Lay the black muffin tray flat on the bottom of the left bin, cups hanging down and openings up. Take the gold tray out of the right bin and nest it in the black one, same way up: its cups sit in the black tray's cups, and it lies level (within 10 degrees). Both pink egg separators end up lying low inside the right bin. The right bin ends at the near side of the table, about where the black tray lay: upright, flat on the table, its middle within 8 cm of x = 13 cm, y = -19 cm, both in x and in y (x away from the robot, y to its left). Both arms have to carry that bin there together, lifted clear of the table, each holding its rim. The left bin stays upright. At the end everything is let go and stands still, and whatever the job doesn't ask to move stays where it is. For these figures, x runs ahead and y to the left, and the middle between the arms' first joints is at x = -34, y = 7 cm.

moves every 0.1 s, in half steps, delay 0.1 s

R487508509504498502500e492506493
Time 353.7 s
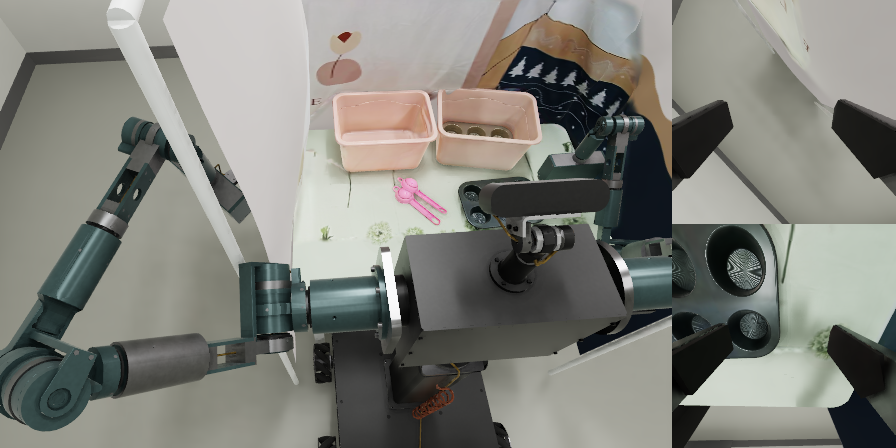C560 R668768430502600501600498507080e679752366 L443691371498596529575520438080e413623272

R452530529515494511500e470518476
R415546546525492520500e447530458
R396548549528492524500e435532450
R403536544526494524500e441526452
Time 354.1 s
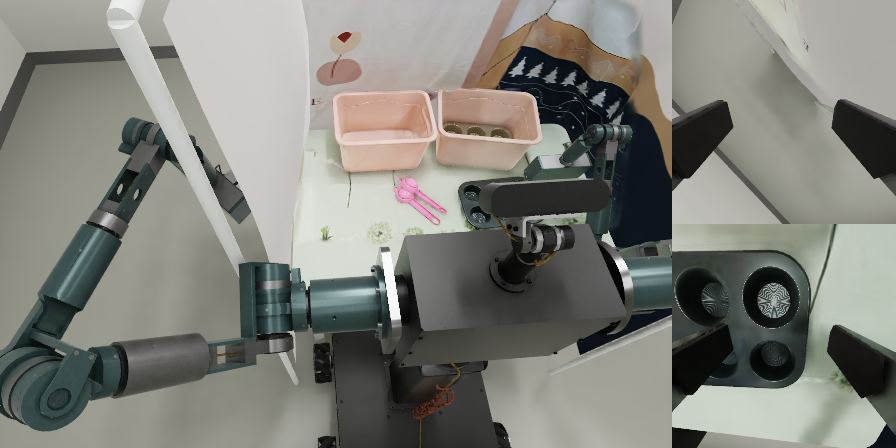C560 R653775440489598518599509513080e672756361 L443691371498596529575520438080e413623272

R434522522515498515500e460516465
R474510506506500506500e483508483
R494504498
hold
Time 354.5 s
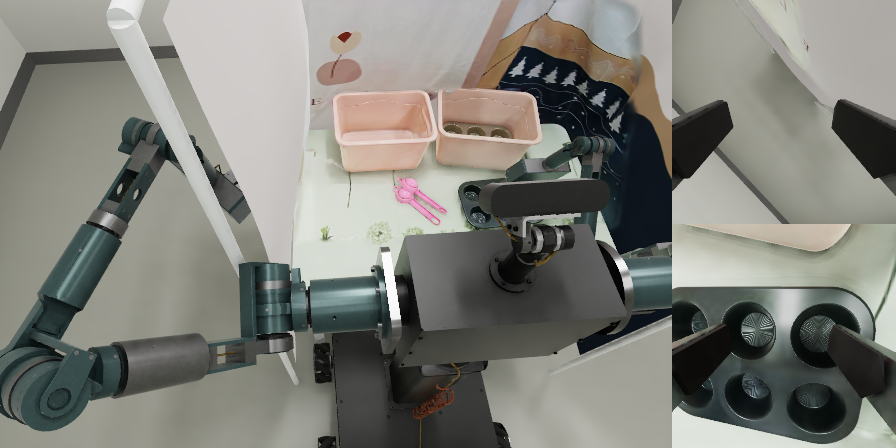C560 R644778443481595525598515514080e666759356 L443691371498596529575520438080e413623272

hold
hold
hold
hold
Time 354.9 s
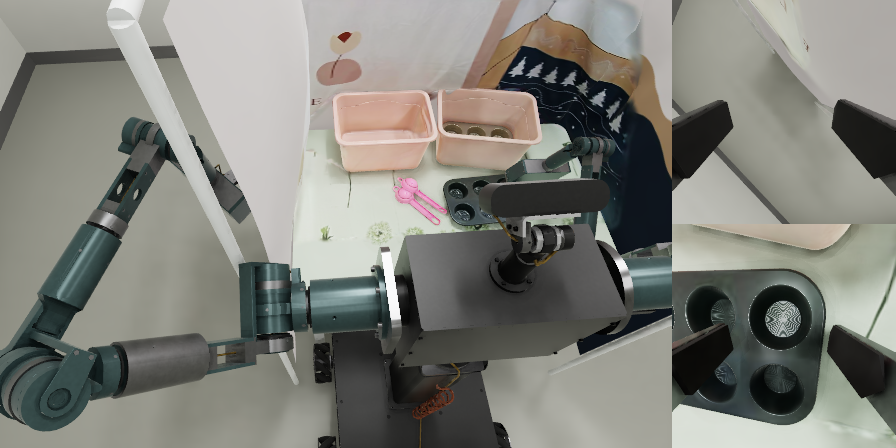C560 R644778443481595525598515514080e666759356 L443691371498596529575520438080e413623272

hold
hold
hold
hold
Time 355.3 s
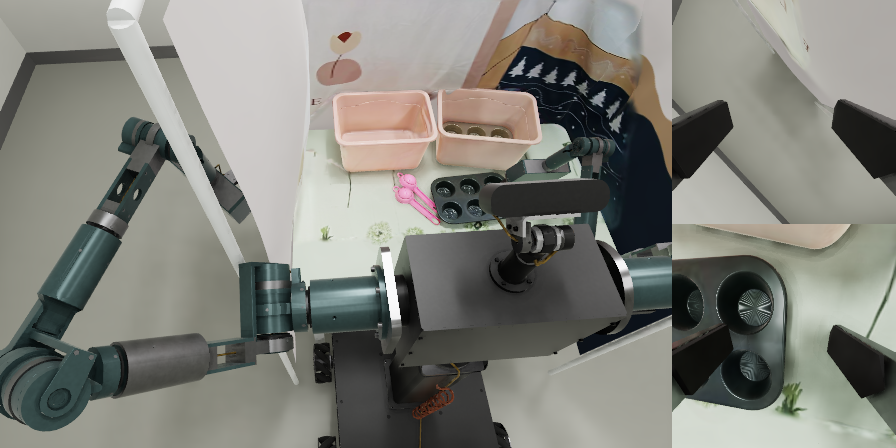C560 R644778443481595525598515514080e666759356 L443691371498596529575520438080e413623272

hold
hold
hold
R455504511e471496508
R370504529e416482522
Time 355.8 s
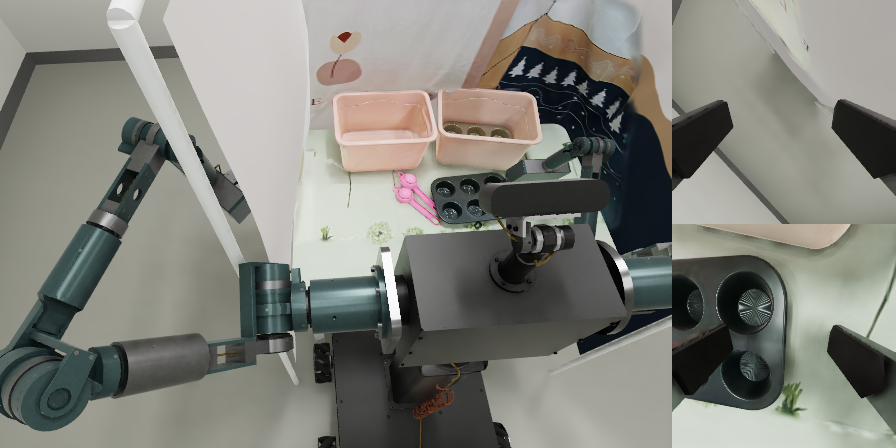C560 R641779444482595525598515514080e662758357 L443691371498596529575520438080e413623272

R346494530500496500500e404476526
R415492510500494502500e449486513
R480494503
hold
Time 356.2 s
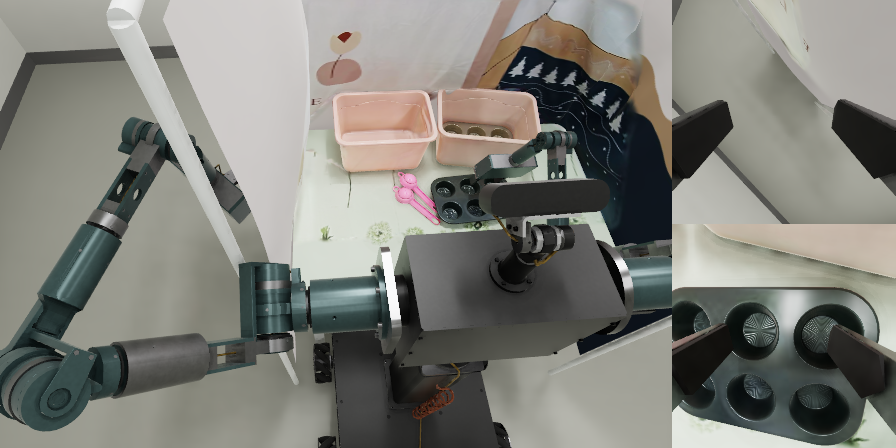C560 R621778448481595525598515516080e651756359 L443691371498596529575520438080e413623272

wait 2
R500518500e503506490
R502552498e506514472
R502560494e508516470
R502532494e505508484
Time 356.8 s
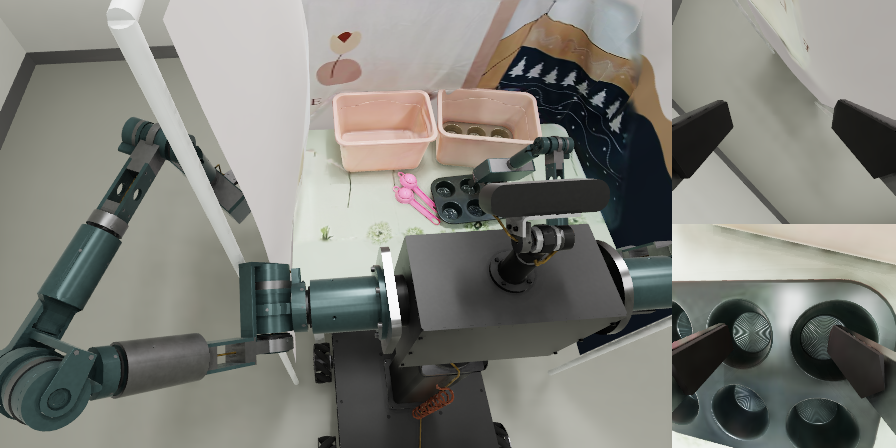C560 R622786448481595525598515515080e652757357 L443691371498596529575520438080e413623272

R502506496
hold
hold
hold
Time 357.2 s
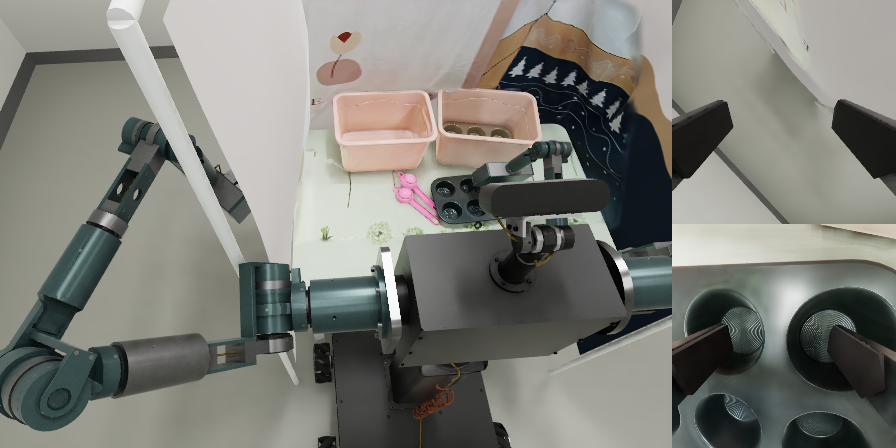C560 R622787447481595525598515515080e652757355 L443691371498596529575520438080e413623272

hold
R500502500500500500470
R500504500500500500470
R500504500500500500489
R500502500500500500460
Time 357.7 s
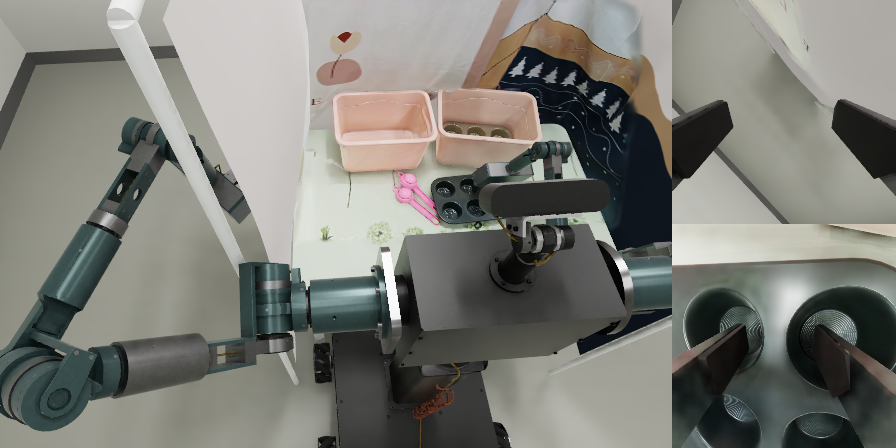C560 R622787447481595525598515515051e652758355 L443691371498596529575520438080e413623272

R500502500500500500460
R500502500500500500462
R500500500500500500462
R500500500500500500462
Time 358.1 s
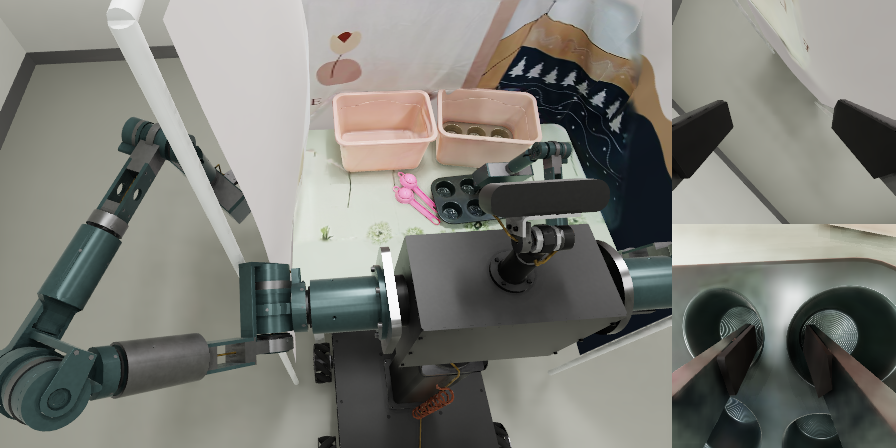C560 R622787448481595525598515515039e650756357 L443691371498596529575520438080e413623272

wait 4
R446452504504494504490e469484520
R333340507509482513490e404444560
R264250490517472519490e360406583
R358340489513482511490e417438547
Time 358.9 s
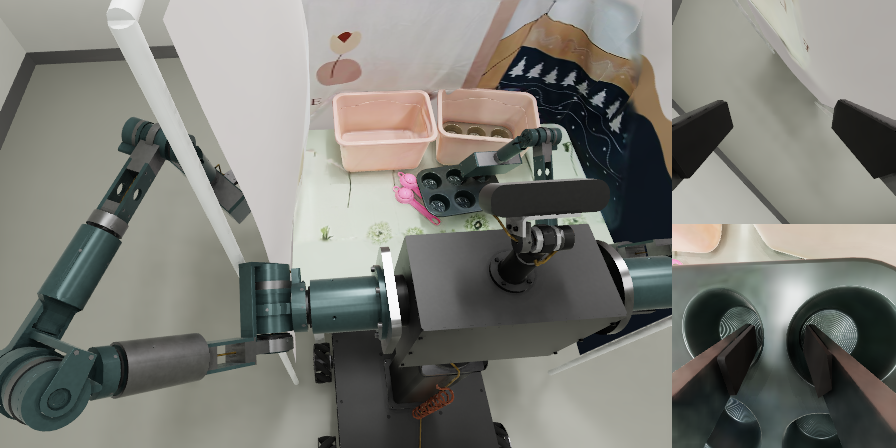C560 R593759447471592527594521528039e640750363 L443691371498596529575520438080e413623272

R419398487510488507490e450456525
R459444487504494502490e471474514
R482476497
hold
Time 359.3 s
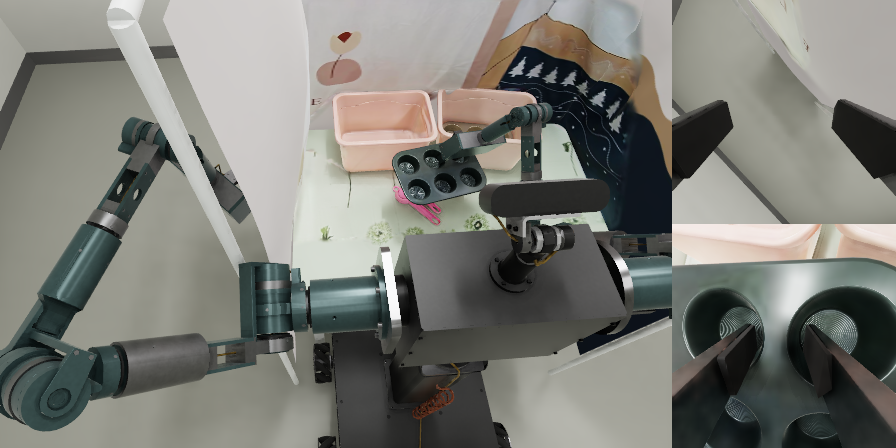C560 R583746445468590530592522534039e629742368 L443691371498596529575520438080e413623272

hold
hold
R493496510e498494506
R478488537506506498490e495482520
R458476565512512497490e494468534
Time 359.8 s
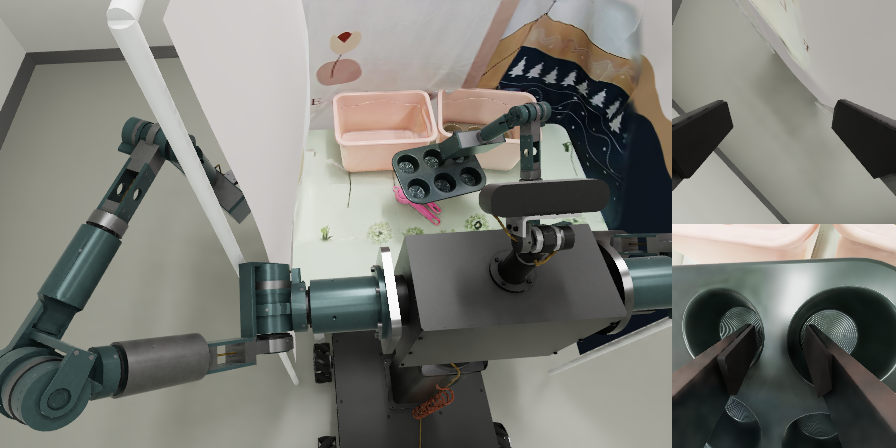C560 R581745449469590532593521531039e629739371 L443691371498596529575520438080e413623272

R440464586518514495490e489452545
R433454604524516496490e487440551
R428444611528516494490e486430555
R431438610531516492490e486422553
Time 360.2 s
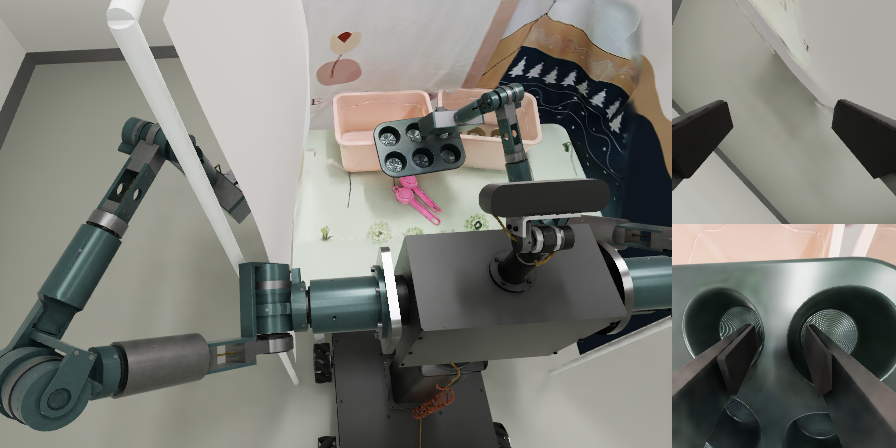C560 R567736471477583551597513523039e626728380 L443691371498596529575520438080e413623272

R437436602534514494490e487422547
R448438591532510494490e489430537
R463444574528508494490e490434529
R474452558524508498490e493448522
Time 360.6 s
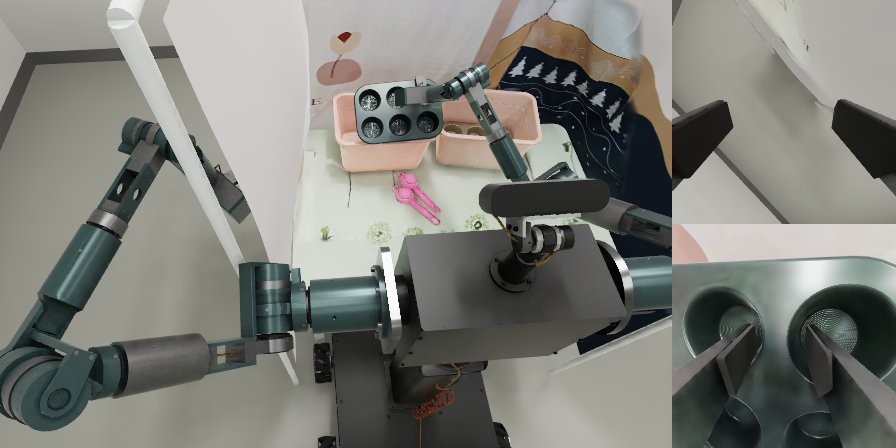C560 R556723491485569571599505516039e624714389 L443691371498596529575520438080e413623272

R488474533512504497490e495468512
R495490510e498486504
hold
hold
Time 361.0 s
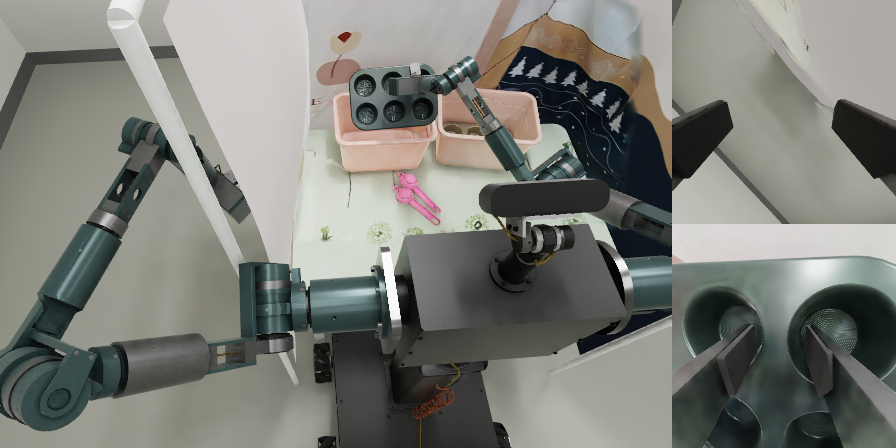C560 R554720495488565575599502514039e623708391 L443691371498596529575520438080e413623272

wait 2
R498510506e500500500
R495540520498502502490e498500498
R490580531e494500498
R488616533494502504490e492500495
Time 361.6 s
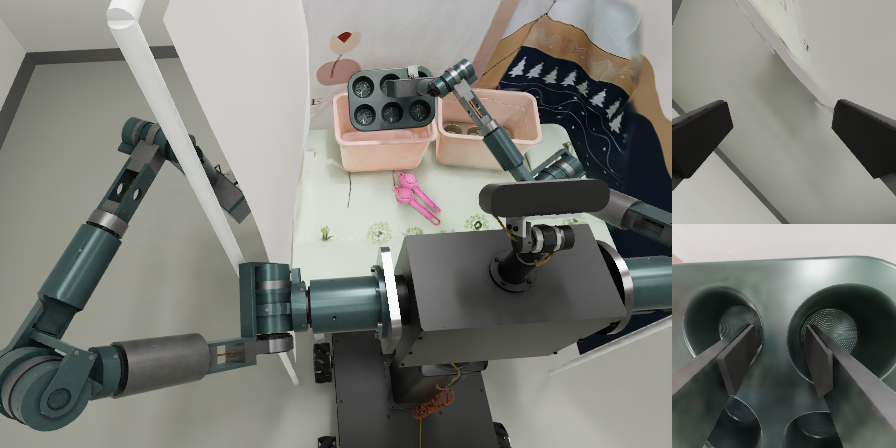C560 R553728499487565575599503514039e623708390 L443691371498596529575520438080e413623272

R488640529492500503490e490498495
R491652515492500503490e490498495
R494650502492500503490e490498493
R499638492490498501490e488496495
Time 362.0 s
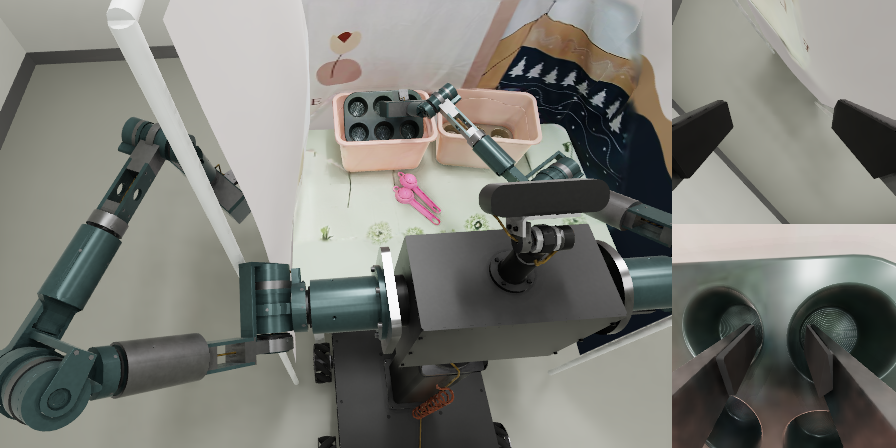C560 R551760503486568572599507513040e621708389 L443691371498596529575520438080e413623272

R499610484492498503490e490496495
R501566484e498502498
R502526496e496498498
R500504500
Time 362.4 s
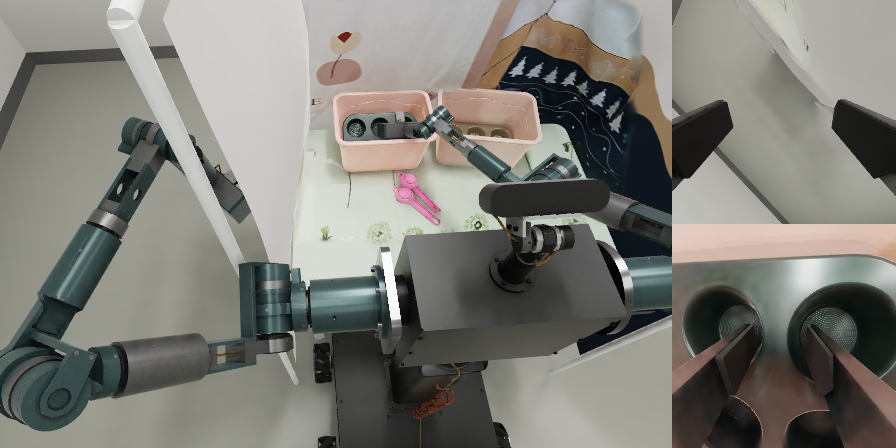C560 R551774501484570569599510513040e620708389 L443691371498596529575520438080e413623272

hold
hold
hold
R500500498500500500517
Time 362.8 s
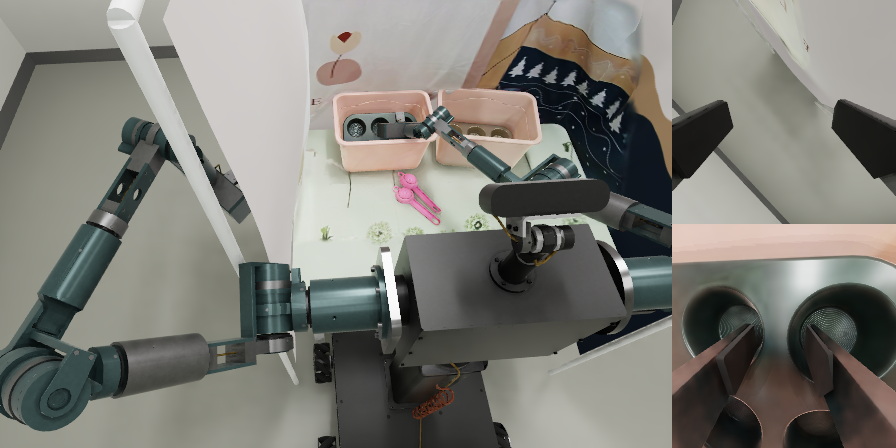C560 R551774501484570569599510513040e620708389 L443691371498596529575520438080e413623272

R500500498500500500517
R500500500500500500511
hold
hold
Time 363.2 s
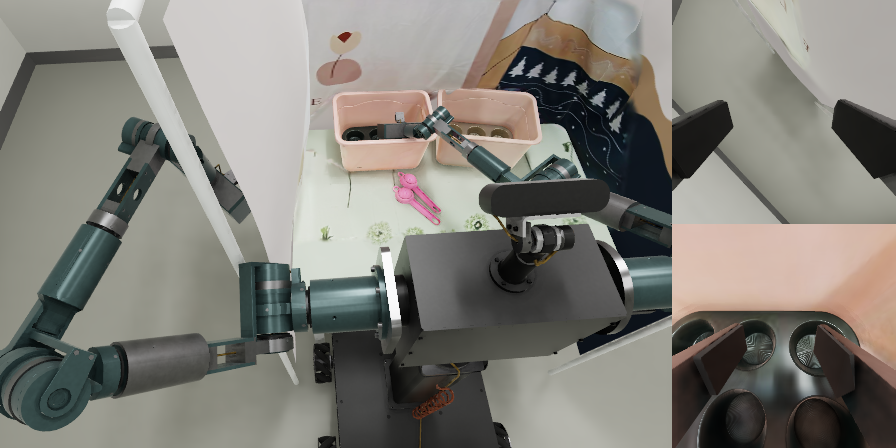C560 R550774501484570569599510514056e620708389 L443691371498596529575520438080e413623272

hold
hold
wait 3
R504484506e500492504
R513440521500502500500e505488510
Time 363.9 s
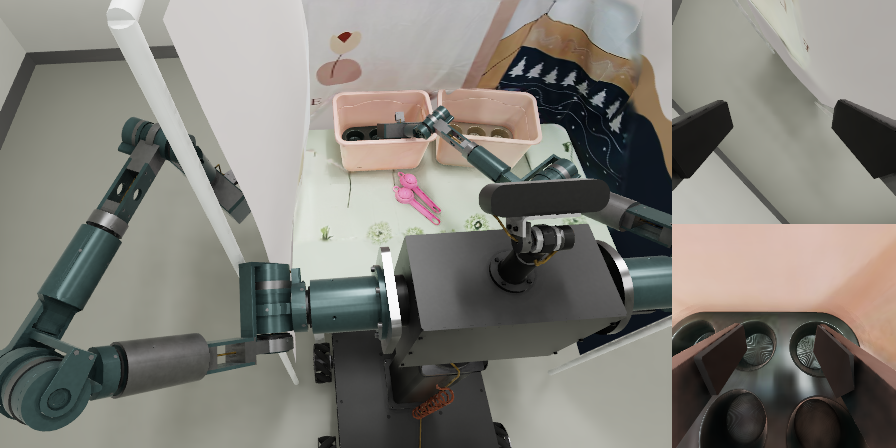C560 R550773501483570569599510513056e621708389 L443691371498596529575520438080e413623272

R524386536504504498500e513486515
R532344534504506500500e521484519
R539314523e528482524
R542306505504498502500e532482526
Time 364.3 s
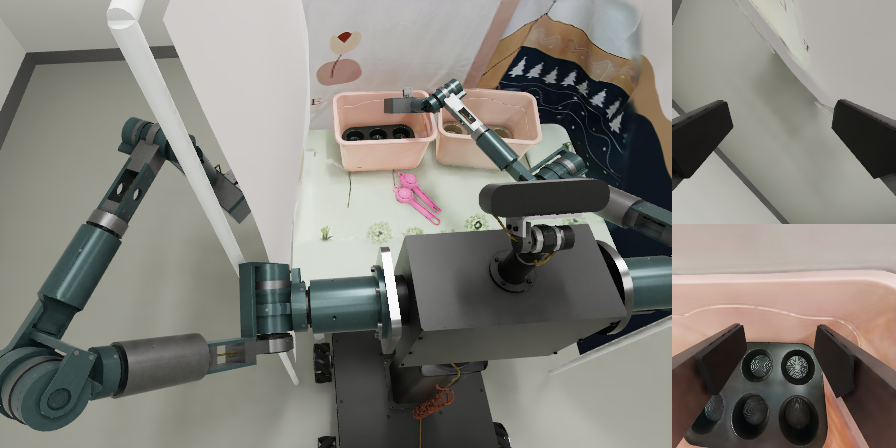C560 R557742507486570570599509511056e624704393 L443691371498596529575520438080e413623272

R543312487506494502500e534484524
R540338473504494500500e529484520
R530378472504494498500e519482515
R517426479504496498500e513490509
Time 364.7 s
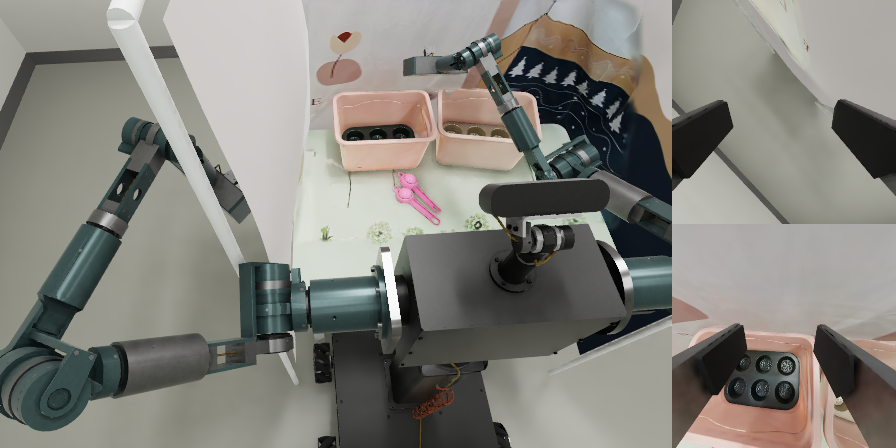C560 R564707502482568571598509516056e630701397 L443691371498596529575520438080e413623272

R506472494e506498502
R502496500
hold
hold
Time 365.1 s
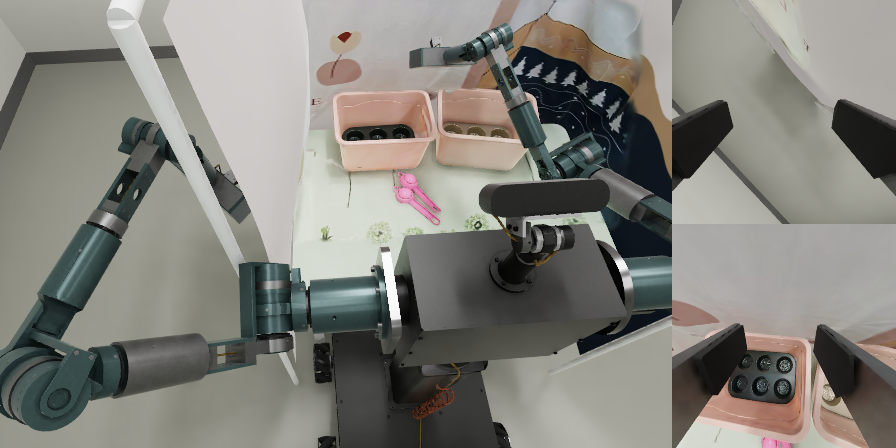C560 R565704501482567572598509516056e634703398 L443691371498596529575520438080e413623272

hold
R529536510494502502500e518516503
R606628533478508501500e563550510
R700728543462516499500e618588508
R643654526476512500500e582560501
R670672505474516500500e597566488
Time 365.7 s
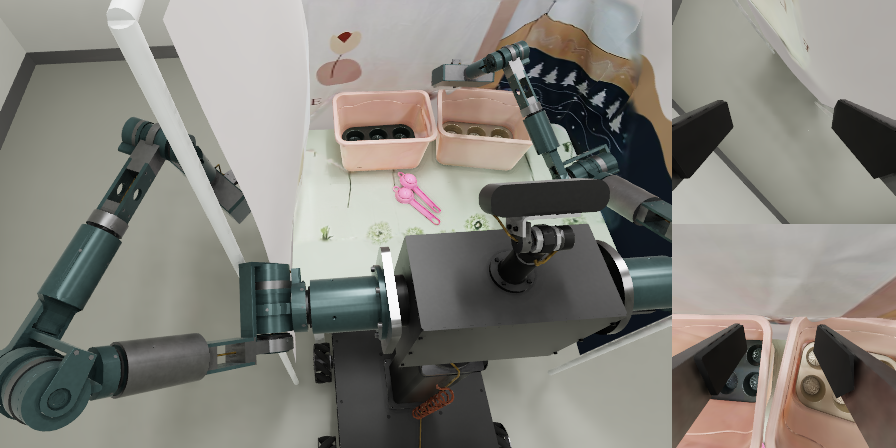C560 R594737507487580559599511506056e649713398 L443691371498596529575520438080e413623272

R738732484464520502500e638586475
R675662484474516496500e596556478
R632610475482512497500e572538477
R618598472486510501500e570534475
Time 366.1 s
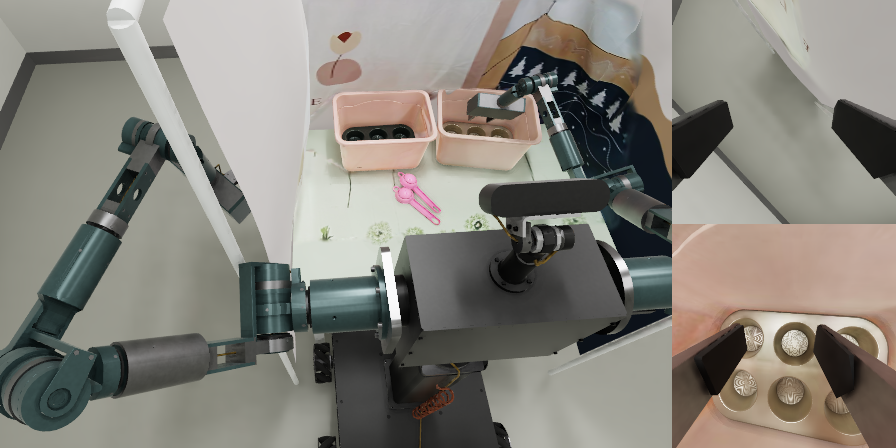C560 R628770504491589544599513495056e667724395 L443691371498596529575520438080e413623272

R575558481492506499500e541520485
R512508497
hold
hold
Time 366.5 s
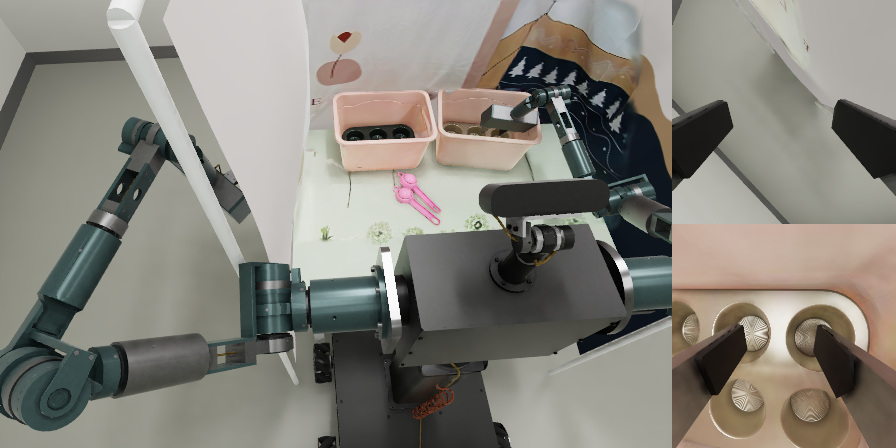C560 R638778501493591541599512491056e673728392 L443691371498596529575520438080e413623272

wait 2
R498516502e494502500
R494550504e488506495
R492558501e488508495
R496528498e492504497
R498506498
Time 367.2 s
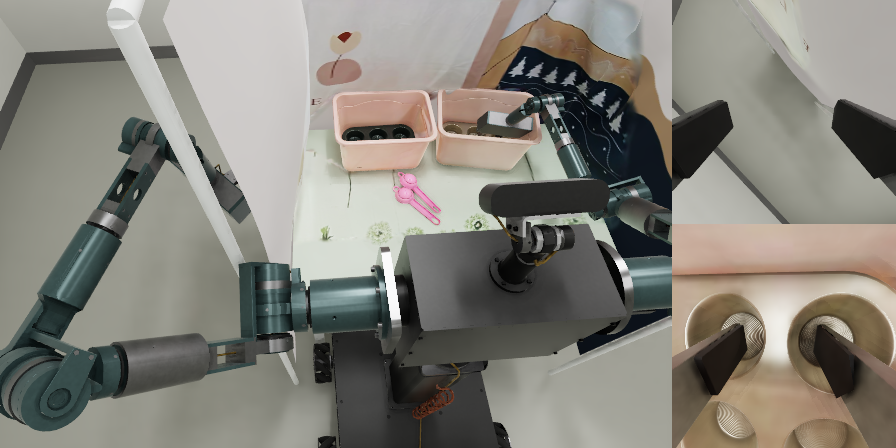C560 R637787502493591541599512491056e672729392 L443691371498596529575520438080e413623272

hold
hold
hold
R500500500500500500460
R500500500500500500460
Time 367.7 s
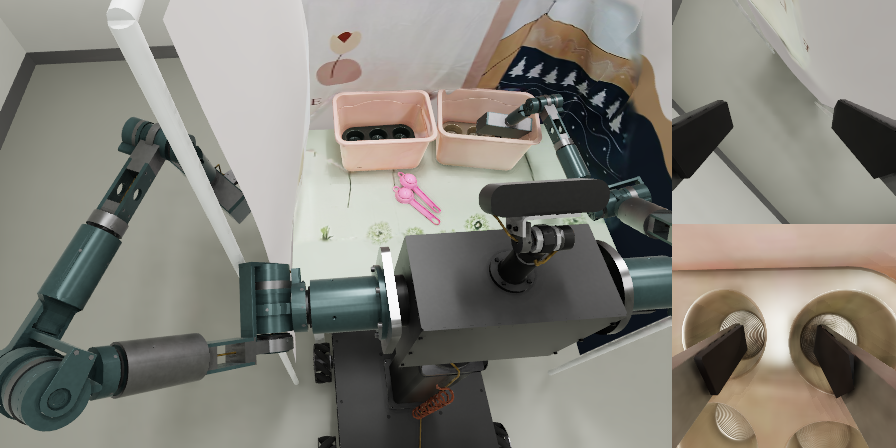C560 R637786502493591541599512491038e671729392 L443691371498596529575520438080e413623272

R500500500500500500463
R500500500500500500463
R500500500500500500463
hold
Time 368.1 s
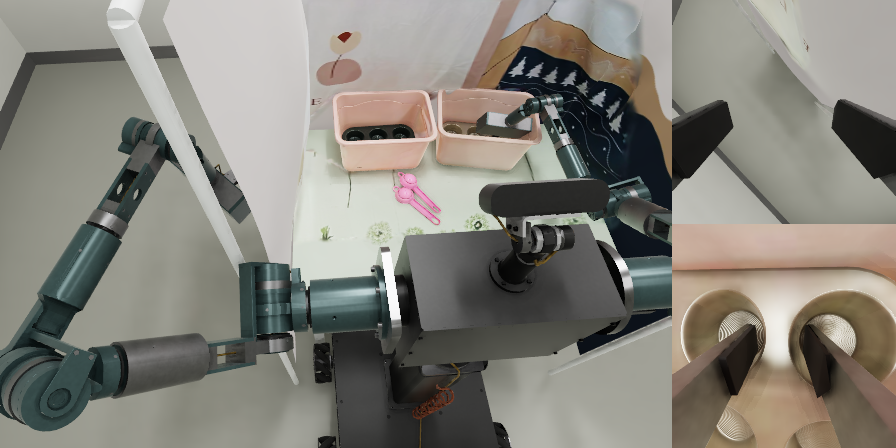C560 R637786502493591541599512491038e671729392 L443691371498596529575520438080e413623272

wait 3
R494472502498500502490e500490506
R484402505497500510490e505470520
R472320506501496518464e510450533
R468272492503492522464e511436539
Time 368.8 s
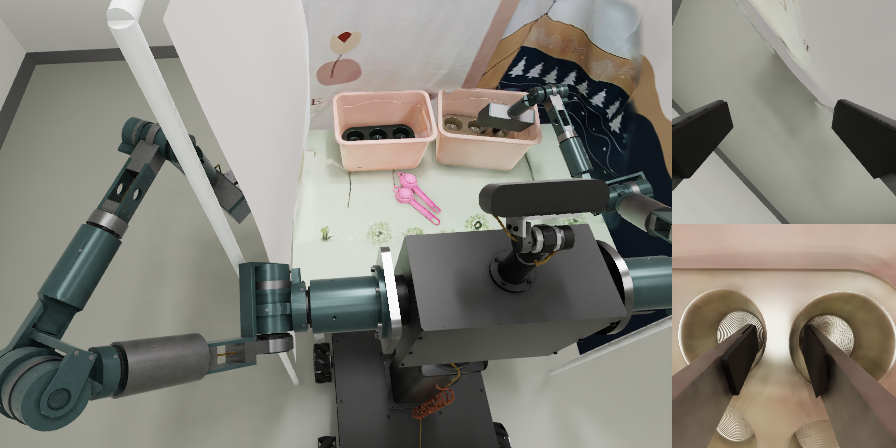C560 R633767501485591539598519493037e672723396 L443691371498596529575520438080e413623272

R476266472503488520464e514430537
R484298465503488514490e512434533
R492372473503492508490e507456520
R499448490e501482508
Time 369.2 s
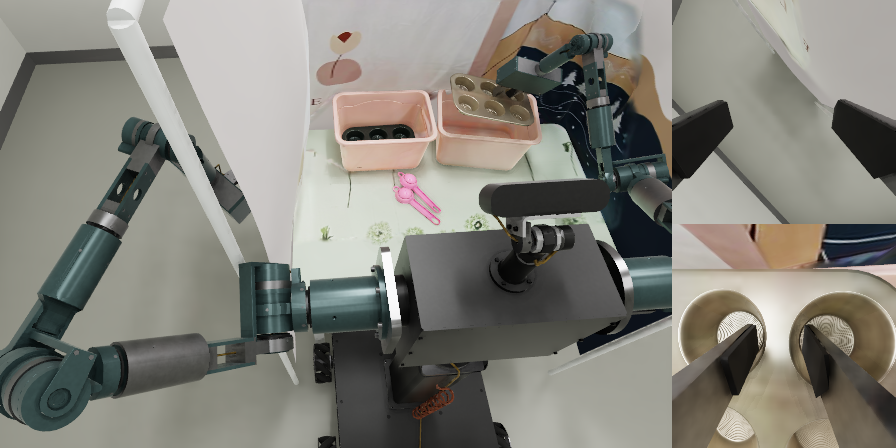C560 R628726495472588539595530501036e674712401 L443691371498596529575520438080e413623272

R500490498
hold
hold
hold
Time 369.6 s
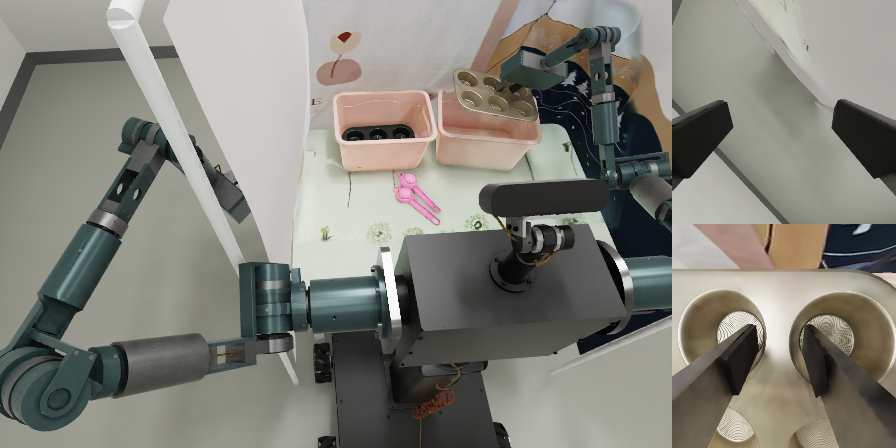C560 R629725494472588538595530501036e672711402 L443691371498596529575520438080e413623272

hold
R481506509e486498503
R428520525504504496490e448496505
R361534537513506493490e404494502
R307536535519502489490e370488495
R268524521525496488490e351478484
